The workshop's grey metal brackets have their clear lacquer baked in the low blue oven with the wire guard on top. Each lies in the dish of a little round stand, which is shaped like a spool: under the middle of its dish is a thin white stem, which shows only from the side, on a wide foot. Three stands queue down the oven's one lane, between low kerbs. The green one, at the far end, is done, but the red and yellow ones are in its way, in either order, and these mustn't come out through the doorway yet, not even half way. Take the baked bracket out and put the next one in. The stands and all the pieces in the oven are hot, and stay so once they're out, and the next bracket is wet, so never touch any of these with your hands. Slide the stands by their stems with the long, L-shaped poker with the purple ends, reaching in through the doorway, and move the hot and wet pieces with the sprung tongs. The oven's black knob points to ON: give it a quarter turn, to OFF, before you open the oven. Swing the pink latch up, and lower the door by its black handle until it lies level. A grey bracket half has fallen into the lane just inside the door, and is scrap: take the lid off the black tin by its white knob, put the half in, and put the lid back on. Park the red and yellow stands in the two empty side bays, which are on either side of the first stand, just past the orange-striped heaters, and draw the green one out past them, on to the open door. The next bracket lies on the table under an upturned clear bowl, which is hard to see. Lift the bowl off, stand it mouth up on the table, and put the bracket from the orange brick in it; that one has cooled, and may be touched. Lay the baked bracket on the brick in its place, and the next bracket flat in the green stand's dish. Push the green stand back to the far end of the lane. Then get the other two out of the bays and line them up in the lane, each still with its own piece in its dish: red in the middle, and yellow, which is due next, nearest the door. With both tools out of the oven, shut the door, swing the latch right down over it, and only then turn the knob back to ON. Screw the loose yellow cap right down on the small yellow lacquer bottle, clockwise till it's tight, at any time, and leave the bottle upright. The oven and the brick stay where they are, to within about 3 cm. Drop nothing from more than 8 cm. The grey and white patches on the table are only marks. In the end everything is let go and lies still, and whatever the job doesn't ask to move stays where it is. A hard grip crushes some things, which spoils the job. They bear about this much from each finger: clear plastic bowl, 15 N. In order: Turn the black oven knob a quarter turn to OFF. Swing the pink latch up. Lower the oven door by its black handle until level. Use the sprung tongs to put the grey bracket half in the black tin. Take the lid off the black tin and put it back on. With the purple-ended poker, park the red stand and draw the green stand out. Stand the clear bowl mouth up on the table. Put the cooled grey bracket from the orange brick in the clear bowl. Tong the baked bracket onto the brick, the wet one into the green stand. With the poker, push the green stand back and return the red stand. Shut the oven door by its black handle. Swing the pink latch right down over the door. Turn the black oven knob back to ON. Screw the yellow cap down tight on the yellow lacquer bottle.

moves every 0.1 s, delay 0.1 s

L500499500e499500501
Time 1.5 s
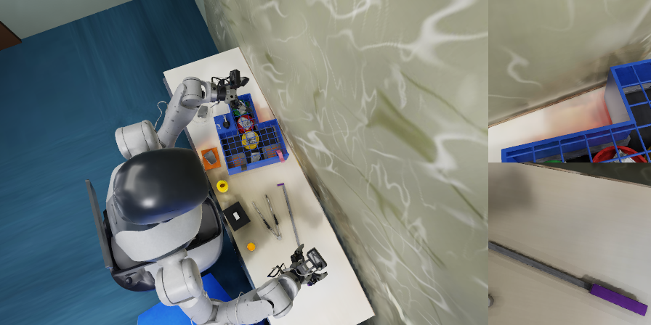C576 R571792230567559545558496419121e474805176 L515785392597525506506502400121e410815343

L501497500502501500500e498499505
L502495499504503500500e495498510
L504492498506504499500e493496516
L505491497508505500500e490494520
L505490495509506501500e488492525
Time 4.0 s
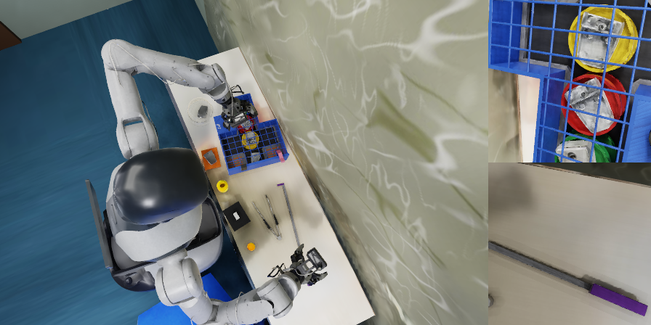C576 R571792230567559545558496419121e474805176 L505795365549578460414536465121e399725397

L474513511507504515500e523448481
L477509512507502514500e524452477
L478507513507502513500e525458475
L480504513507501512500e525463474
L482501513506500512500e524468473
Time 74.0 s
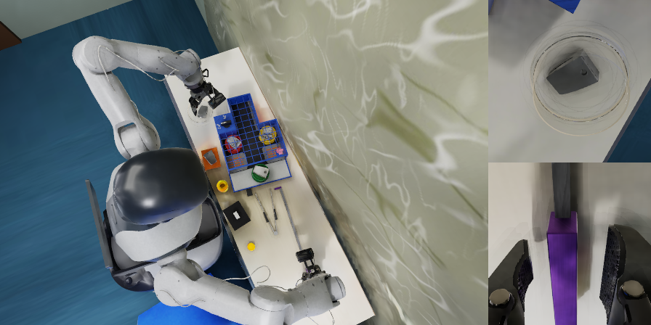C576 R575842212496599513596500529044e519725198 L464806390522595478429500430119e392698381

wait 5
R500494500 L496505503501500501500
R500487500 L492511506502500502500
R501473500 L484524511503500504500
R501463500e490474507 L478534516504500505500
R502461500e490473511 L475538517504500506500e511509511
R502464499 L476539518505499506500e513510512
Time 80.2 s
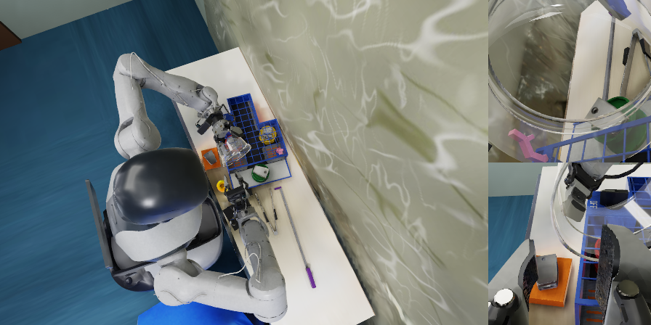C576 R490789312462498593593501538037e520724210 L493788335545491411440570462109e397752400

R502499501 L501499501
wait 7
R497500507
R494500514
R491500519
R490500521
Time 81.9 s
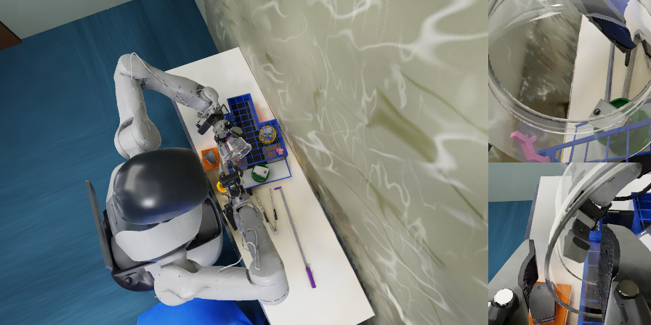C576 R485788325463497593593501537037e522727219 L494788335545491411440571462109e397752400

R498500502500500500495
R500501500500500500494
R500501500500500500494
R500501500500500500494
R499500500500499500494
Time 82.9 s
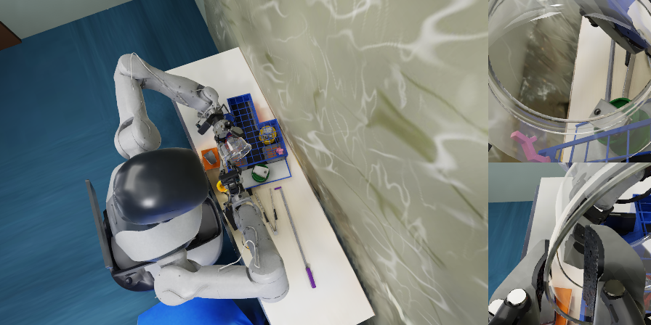C576 R484788326462496593593501538018e522728221 L494788335545491411440571462109e397752400

R501500500500500499494
R501500500500500499494
R501500500500500500495
R501500500500500500495
hold
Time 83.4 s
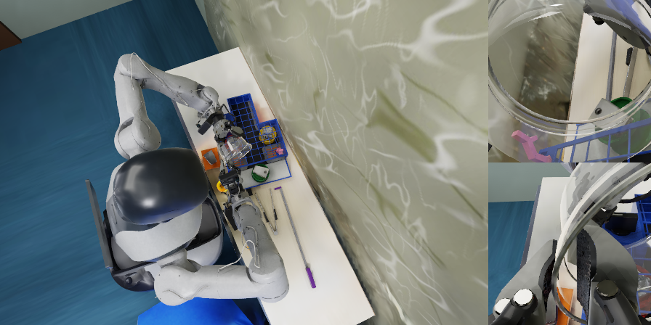C576 R484788326462496592592501538010e522728221 L494788335545491411440571462109e397752400

hold
hold
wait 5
L500500500500501500514
L500500500500501500512
L501499500499500500508
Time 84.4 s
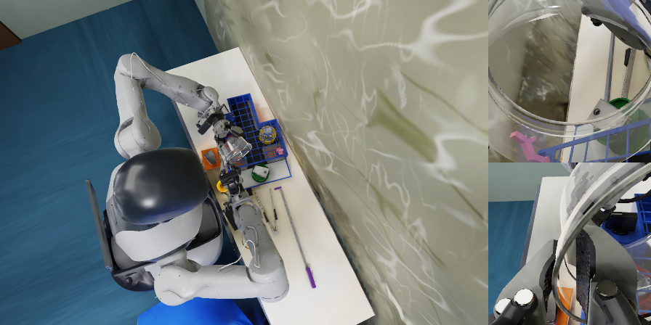C576 R484788326462497592592500538010e522728221 L493788334545491411440571463116e398752400

hold
hold
hold
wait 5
R504500494 L495500507
R509500488 L490499514
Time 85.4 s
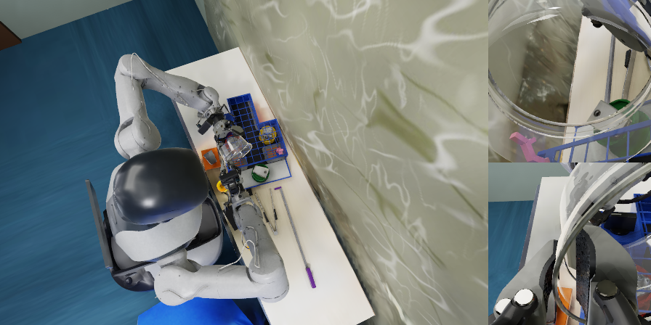C576 R484788326462496592592500538010e522727220 L493787335544490411440570462120e397751400

R515502478 L487501525502497505495
R519502472499501499500 L486501531502494510495
R524504462495501495500 L491501530503490516494
R526504455491499492500 L496501525503488521494
R529504449488499490500 L499500524503486525494
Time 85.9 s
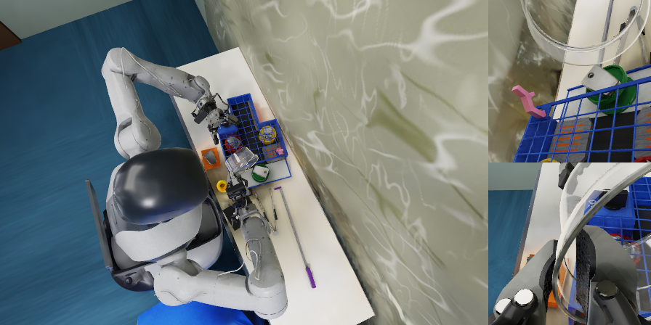C576 R492789311460502592592498540010e519722210 L489787348555501416433560456114e391739398

R530503445487500487500 L501499525504484528494
R530503444487500486500 L501498526504483529494
R530503444487499487500 L502497526505483529494
R530504444486499487500 L502497525505484529494
R531504444486499486500 L502495525505484528494
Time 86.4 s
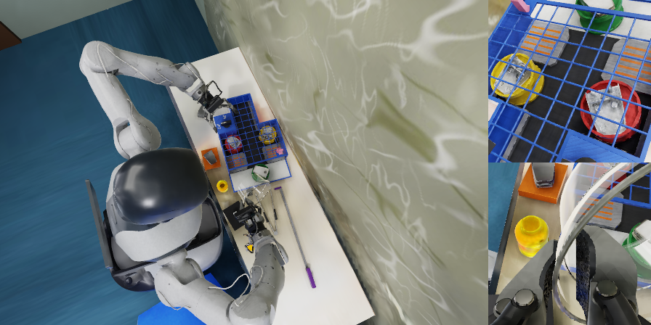C576 R504793283460533586589489545010e506705195 L490788362567540438427523436104e384719390

R531503444486499486500e470481481 L502497521504486524494e511465486
R531503444486499487500e473484484 L501498517503489520494e518466488
R528505444486499486500 L499502511503493515494
R525507443486499486500 L500501508502496509494
R518511442484499485500 L499501504501499505494
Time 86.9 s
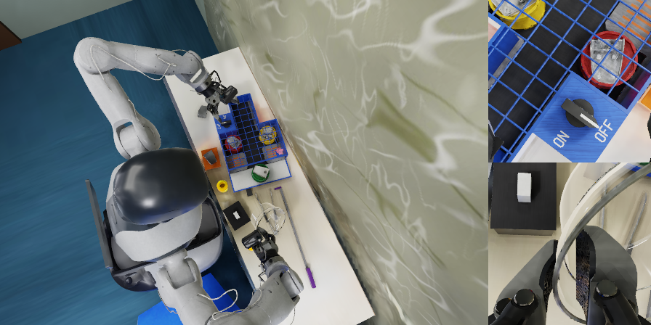C576 R518796254468562572583481553010e492695188 L491787371560566454438501421093e387705384

R514514442483499484500 L499501502501500502494
R508517442482498484500 L499501501501500501494
R505520441481498484500 L499501500501500500494
R503520441481498484500 L499501500500500500494
R502520441481497484500 L499501499500500501495
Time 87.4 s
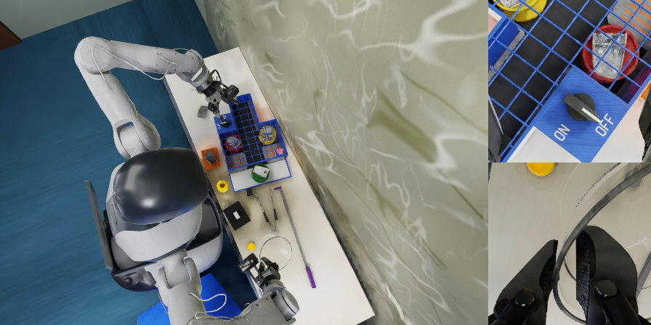C576 R523805223489588546574476563010e481689188 L491787372558568455439500421083e389704384

R502520441482498484500
R501521442482498484500
R501526453486499489500e507502502
R501531464491500493500e520509497
R501539474495500497500
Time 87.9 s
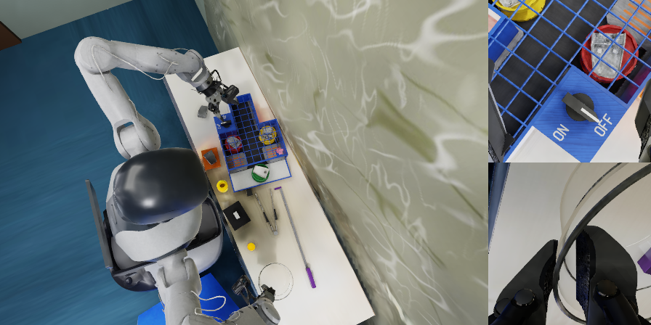C576 R526817196513597518564477574010e478687189 L491787372558568455439500421079e389703384

R500544482
R500533491
R499521497
R501513499 Le503495498
R500511499 Le503495497
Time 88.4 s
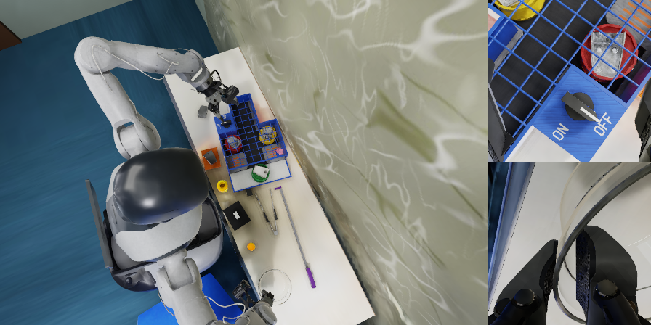C576 R526832190514598516564479574009e489696183 L491787372558568455439500421079e389703384

R500506499
R500503499
hold
hold
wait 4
R500500500500500500525
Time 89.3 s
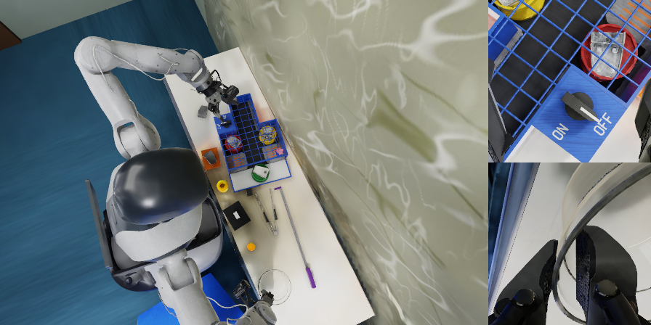C576 R526834190514598516564479574009e491698182 L491787372558568455439500421079e390702383

R500500500500500500525
R500500500500500500516
hold
hold
hold
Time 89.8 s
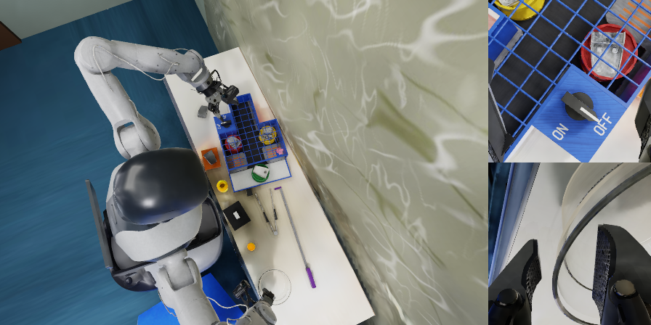C576 R526834190514598516564479574033e490697182 L491787372558568455439500421079e390702383

hold
R499492499
R498485497
R497475496
R496468496
R496471516503503505527
R495477536506505511527
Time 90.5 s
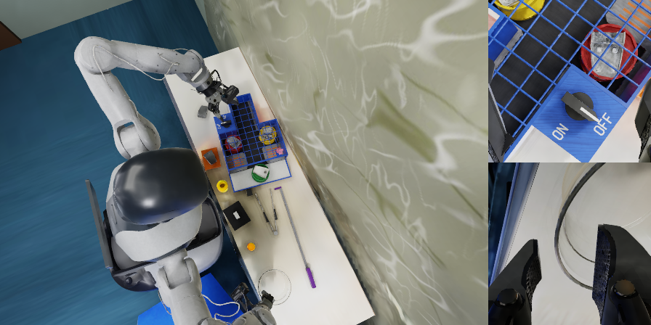C576 R524824190512598517565479573038e484691186 L491787372558568455439500421079e390702383

R496482553509505514516
R497485559510506515500
R496487562510506515500
R494488561510506516500e517503516
R493489561510506516500e519505517
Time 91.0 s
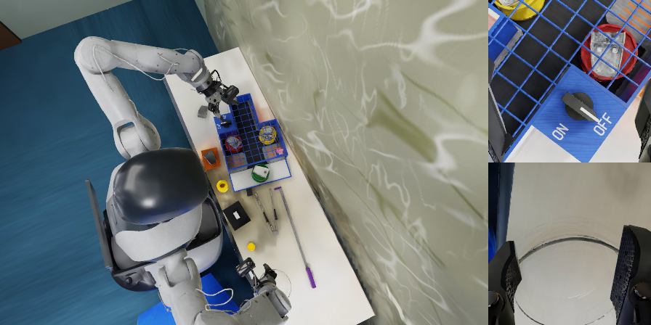C576 R521816218489593534579488560059e486690191 L491787372558568455439500421079e390702383

R493490560510506515500
R489490560510506513500
R486492559510506512500
R482494558510505509500
R478497558510505507500
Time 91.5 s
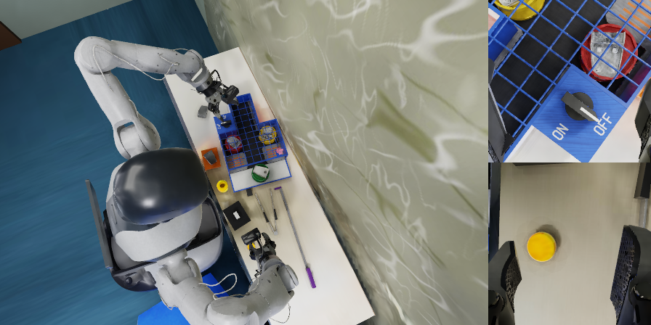C576 R516810250474580554588497548059e495693198 L491787372558568455439500421079e390702383

R474497558510505507500
R473498557510504506500
R473498557510504505500
R471498557510505506500
R469499556509504506500
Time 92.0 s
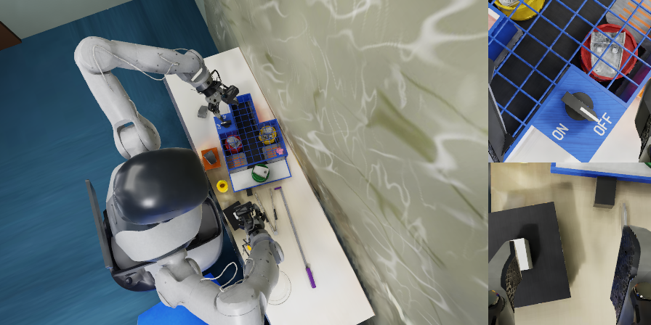C576 R506808280474565572593497536059e502697205 L491787372558568455439500421079e390702383

R468500555508503505500
R465501553505501503500
R461502551503500503500
R458502551
R456503550
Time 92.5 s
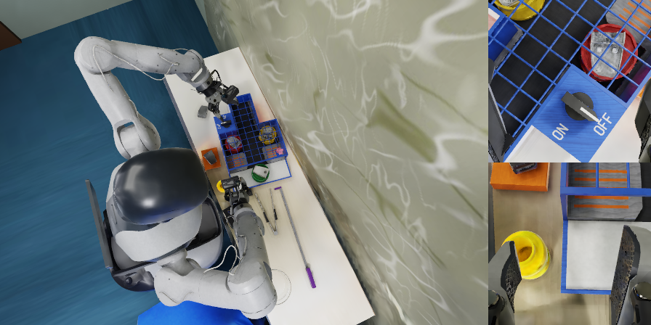C576 R491808309476555580596499530059e509704219 L491787372558568455439500421079e390702383

R456503550499498500500
R457504549498498499500
R465505538493498496500
R473506528488499493500
R482503521488499492500
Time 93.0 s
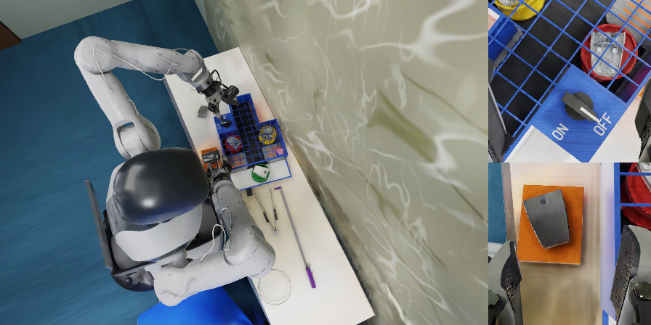C576 R474810331478562575596498529059e507708239 L491787372558568455439500421079e390702383

R487502516489499492500
R491504513488500492500e485496519
R491504512487500491500e486499519
R490504513486501491500
R490505512485501490500
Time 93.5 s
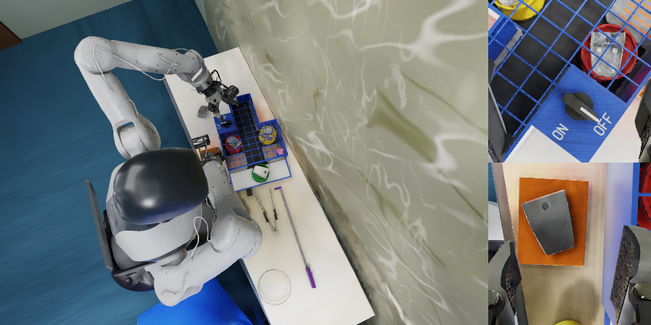C576 R469813338490581557595492529059e498705251 L491787372558568455439500421079e390702383

R491505512485500490500
R492505512485500490500e484512526
R493503510489500493500e495516519
R491502509494500497500
R495502504497500498500
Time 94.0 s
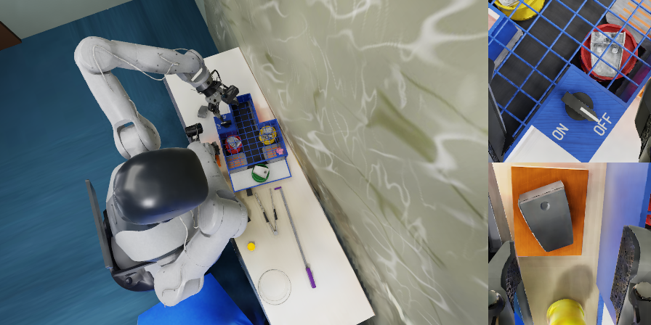C576 R467815342504593535594484531059e489707262 L491787372558568455439500421079e390702383

R497502502e501505503
Re504504500
R498501500
hold
hold
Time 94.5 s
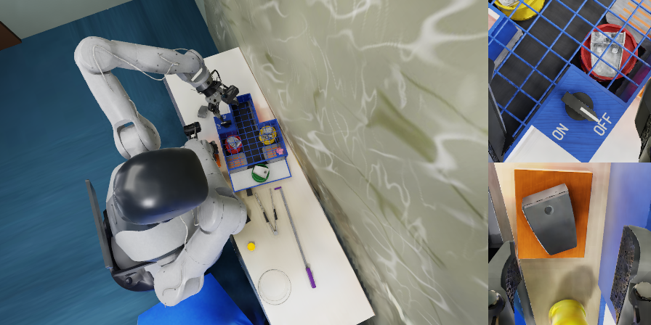C576 R466815343505594534594484531059e489710264 L491787372558568455439500421079e390702383

R500507499499497500500
R499514497497494500500
R499529495494490499500e515529509
R498539494492486498500e526547511
R494536494494490501500
R494527497496495502500
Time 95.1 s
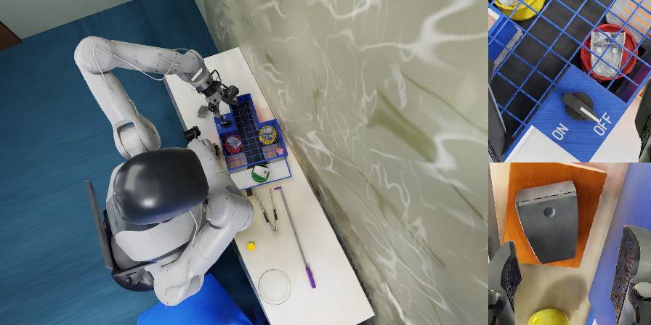C576 R466826342503596527587484547059e494720267 L491787372558568455439500421079e390702383

R498521499e511528503
R498519499e511526501
R498516499
R500513499
R500507500500500500492e506513499
